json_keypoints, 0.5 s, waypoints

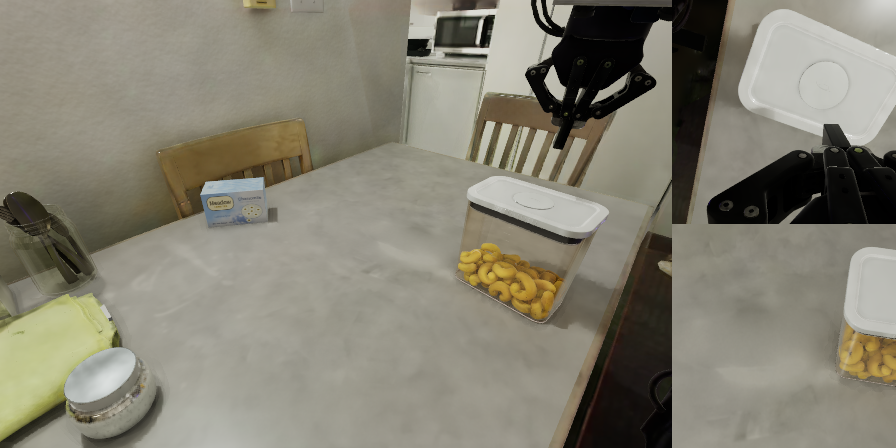R 440 -66 245, 7 -4 -100, 96 27 6, 0. Camera 350 437 374, 60 -61 -51, -72 -70 -2
{"arm": {"points": [431.2, -60.9, 364.4, 430.0, -68.6, 244.2, 449.2, -63.2, 245.3]}}

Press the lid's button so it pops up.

{"arm": {"points": [449.6, -46.0, 355.7, 441.0, -47.1, 235.6, 461.0, -47.1, 235.8]}}
